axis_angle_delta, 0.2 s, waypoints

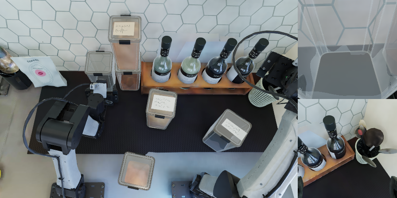R 297 -401 423, 66 -38 -64, -50 -87 0, 98. L 443 160 40, 95 -3 -32, -3 -100 0, 91. Camera 5 -6 881, 41 -4 -91, -1 -100 4

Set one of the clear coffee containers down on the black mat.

right position: 0.0 0.0 0.0; rotation: -0.24 -0.92 0.32 0.1
left position: -0.2 0.3 -0.7; rotation: 0.31 0.61 0.73 1.4; gripper: 6.9
